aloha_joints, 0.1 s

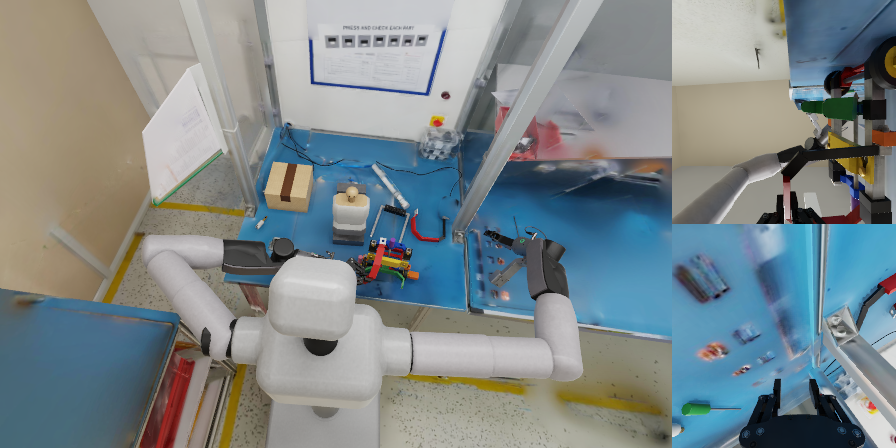R joints -37 91 21 -72 -66 -44 -12, 474 -539 61, 65 24 -72, 23 84 48, 32. L joints -86 49 111 -121 109 13 21, 237 -108 174, -14 -98 -11, 99 -15 1, 7. Camera -199 -34 1173, 52 3 -85, 7 -100 1
[-1.503, 0.847, 1.943, -2.116, 1.903, 0.223, 0.368, 0.10, -0.642, 1.596, 0.369, -1.263, -1.146, -0.772, -0.215, 0.46]

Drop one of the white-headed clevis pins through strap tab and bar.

[-1.503, 0.847, 1.943, -2.116, 1.903, 0.223, 0.368, 0.00, -0.496, 1.736, 0.029, -1.219, -1.137, -0.603, -0.127, 0.45]
